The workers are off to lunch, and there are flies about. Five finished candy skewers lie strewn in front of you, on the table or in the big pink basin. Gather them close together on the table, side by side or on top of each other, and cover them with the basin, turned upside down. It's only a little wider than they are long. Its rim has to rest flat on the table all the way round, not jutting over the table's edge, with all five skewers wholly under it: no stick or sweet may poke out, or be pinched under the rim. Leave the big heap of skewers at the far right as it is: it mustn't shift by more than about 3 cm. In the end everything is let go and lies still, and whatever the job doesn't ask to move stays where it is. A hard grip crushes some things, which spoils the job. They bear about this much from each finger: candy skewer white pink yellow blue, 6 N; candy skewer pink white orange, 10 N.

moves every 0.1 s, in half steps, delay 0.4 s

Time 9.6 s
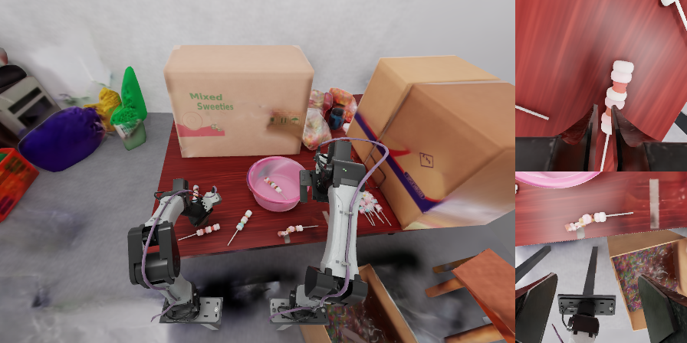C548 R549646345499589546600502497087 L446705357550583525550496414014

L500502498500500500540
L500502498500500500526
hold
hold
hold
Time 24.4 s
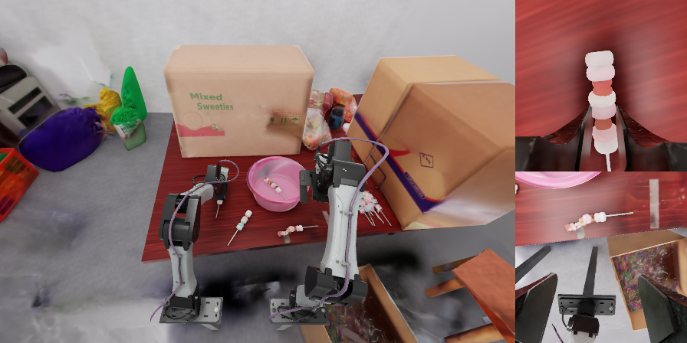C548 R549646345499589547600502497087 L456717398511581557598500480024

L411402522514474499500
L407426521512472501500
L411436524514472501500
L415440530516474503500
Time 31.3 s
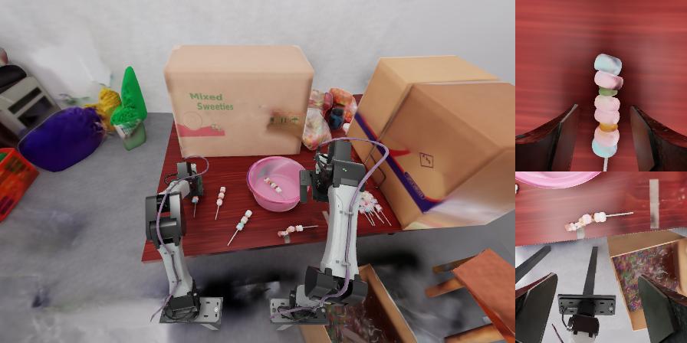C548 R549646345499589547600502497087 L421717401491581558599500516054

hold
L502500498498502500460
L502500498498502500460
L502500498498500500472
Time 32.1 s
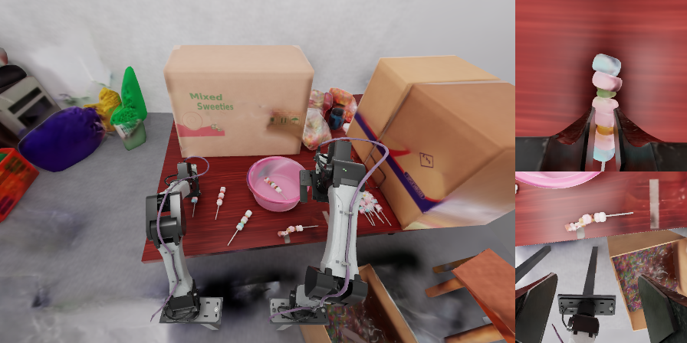C548 R549646345499589547600502497087 L421717402491581558599500515018

hold
L504466498
L504434498
L538414496498506498500
L572396499502512500500
L562402505506510500500
L545420512510506502500
L513440511510500502500
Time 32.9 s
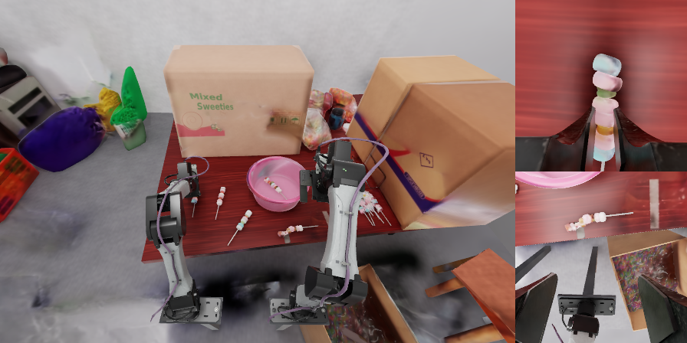C548 R549646345499589547600502497087 L421717400492582556599500515018

L494454510508496500500
L495454512508496500500
L495452512510496502500
L495454514510496502500
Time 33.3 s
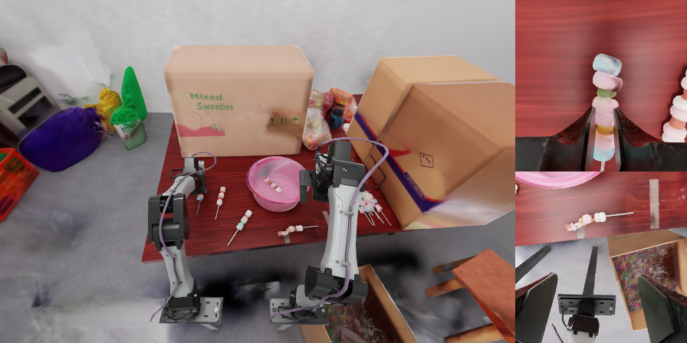C548 R549646345499589547600502497087 L431710400496583555600500507018

L495464512510496502500
L494478510506496500500
L496494504
L496504500
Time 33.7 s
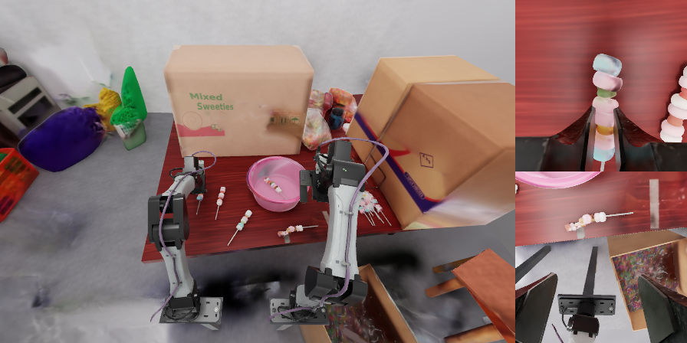C548 R549646345499589547600502497087 L431708400496583555600500508018

L498506498
L500506498
L500506500
L500506498
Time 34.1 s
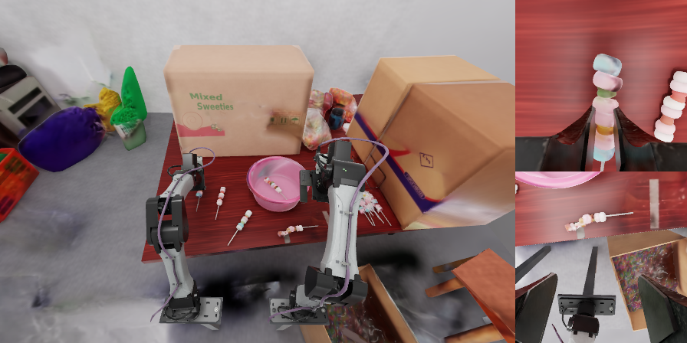C548 R549646345499589547600502497087 L430703401496581558600499509018

L500506500
L500506498
L500506498
L500506498
L500506498
L500506498
L500506500
L500506500
L500504500
L500504500
L530504497498506502500
L560502495500510502500
L562502495500510500500
L580516492500512500500
L572526491500510500500
L566530491500508500500
L550520498504506500500
L530526505506502500500
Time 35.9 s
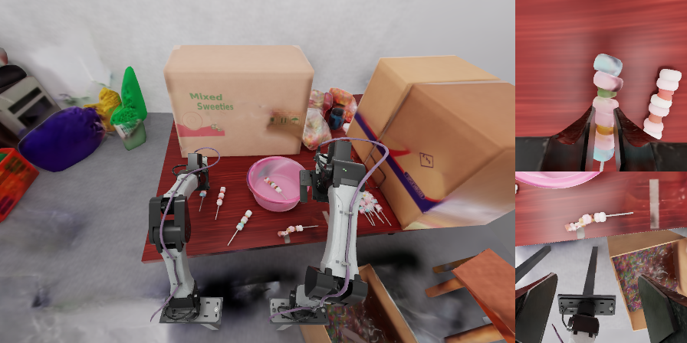C548 R549646345499589547600502497087 L437704401497581558600499505017

L512534503
L506538504
L506538506
L506538506
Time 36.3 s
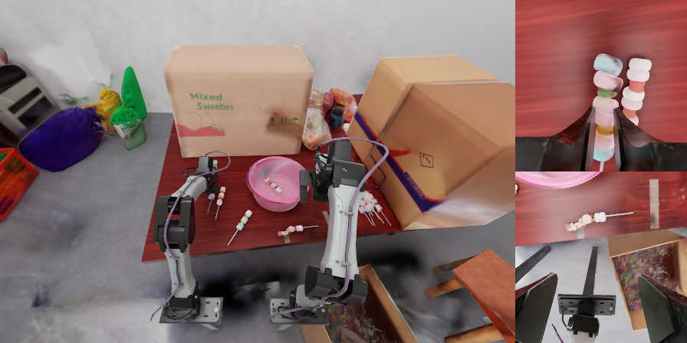C548 R549646345499589547600502497087 L446707399500582557600499500017

L508540506
L508544502
L508544500
L508542500
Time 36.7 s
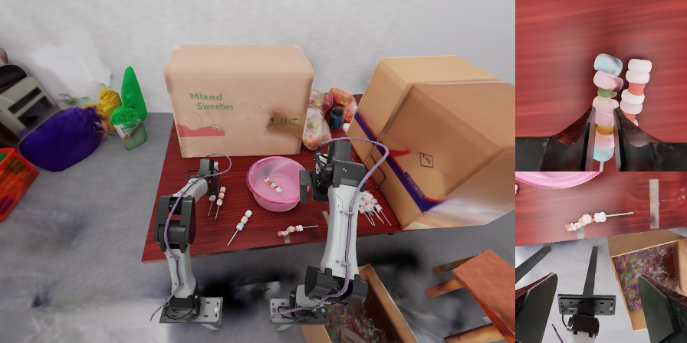C548 R549646345499589547600502497087 L447710399500581558600499501017

L508536500
L508530500
L508528498
L508526498
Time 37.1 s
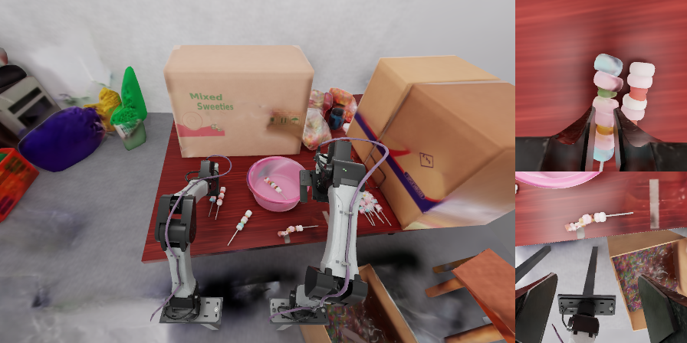C548 R549646345499589547600502497087 L447712400500581559600499501017

L508526498
L508524498
L506514498
L502504500
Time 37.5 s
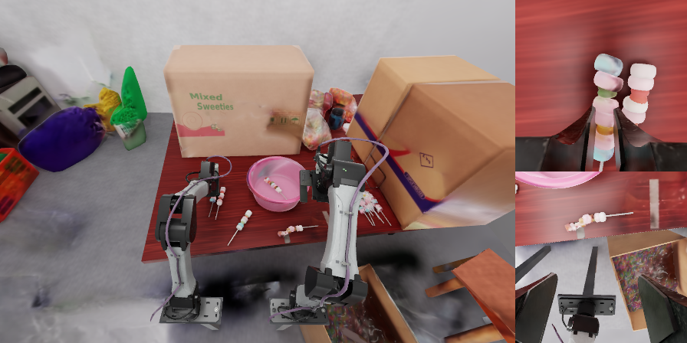C548 R549646345499589547600502497087 L447713400500581559600499501017

hold
hold
hold
hold
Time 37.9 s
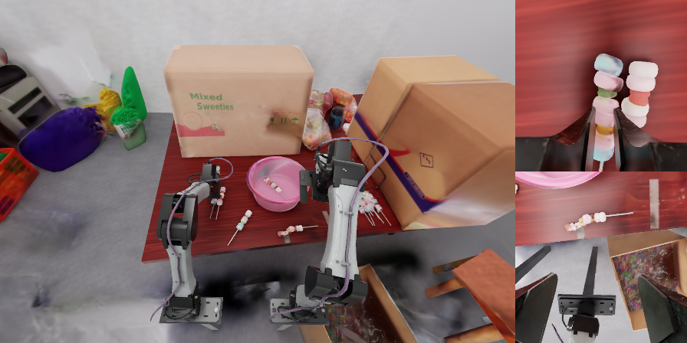C548 R549646345499589547600502497087 L448717399500581558600499501017

hold
L500498500500502500514
L500498500500502500508
hold
hold
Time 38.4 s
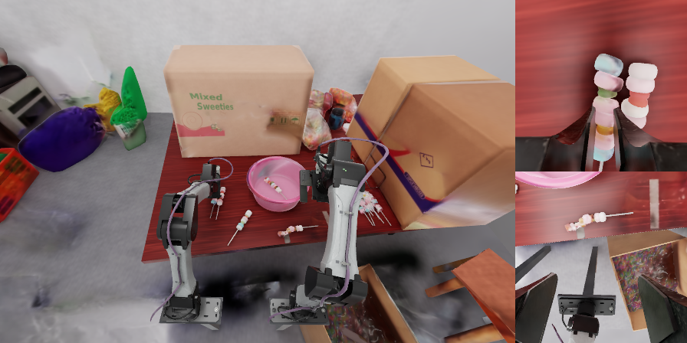C548 R549646345499589547600502497087 L448717400500581559600499501017

hold
hold
hold
L500462500
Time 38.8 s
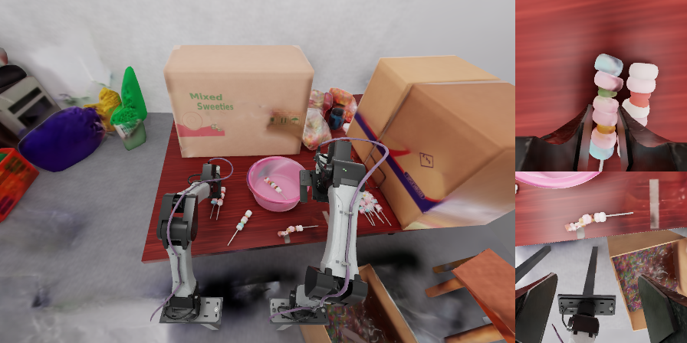C548 R549646345499589547600502497087 L448717400500581559600499501026

L500426500
L523398479498510500500
L546370464502518500500
L567382445502526500500
L577410436502530500500
L575448428496530500500
L547482438492522500500
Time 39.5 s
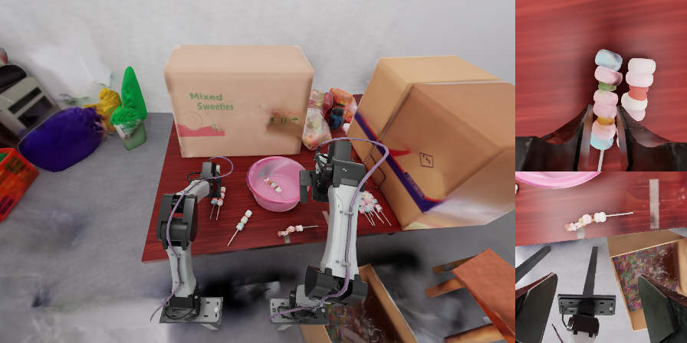C548 R549646345499589547600502497087 L448713398500583556600500500026

L547494436490522498500
L553492433494526498500
L568484425496530496500
L557476443500526496500
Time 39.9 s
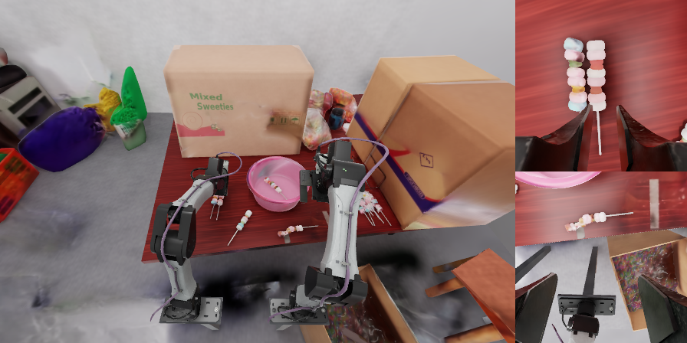C548 R549646345499589547600502497087 L459699391507580559599501487026

L556476447502524496500
L555484441502526496500
L561488435502528496500
L556482451504524494500
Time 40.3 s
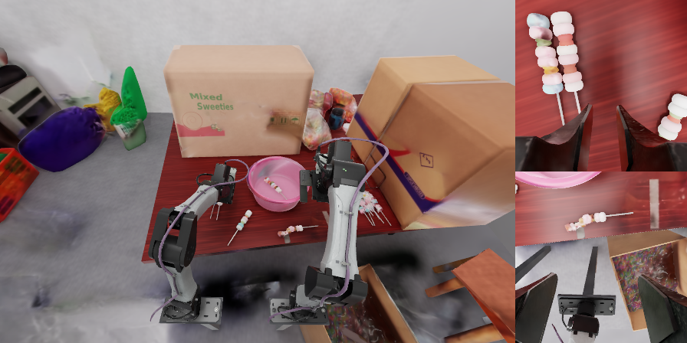C548 R549646345499589547600502497087 L467701382512583555597501477026

L550480466506520494500
L541482474508518494500
L539484472508516494500
L539482476508516494500
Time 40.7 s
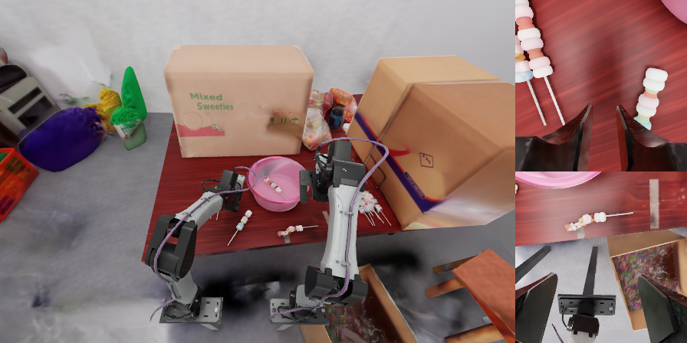C548 R549646345499589547600502497087 L475702373518584551594501466026

L533478484510514492500
L529478489510512492500
L525478489508512494500
L527478489508512494500
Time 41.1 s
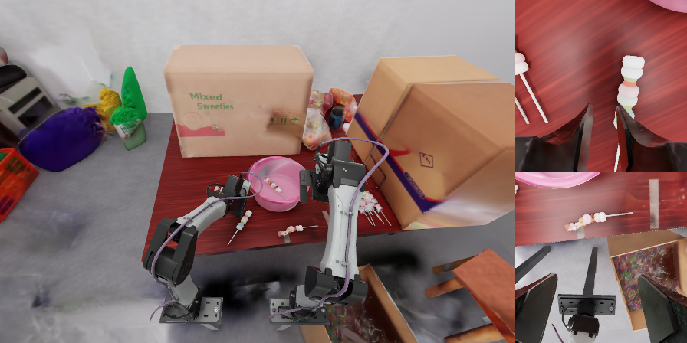C548 R549646345499589547600502497087 L480703368521584550591501459026

L527478489508512494500
L525480487506510494500
L520478491506508494500
L516476495506506492500
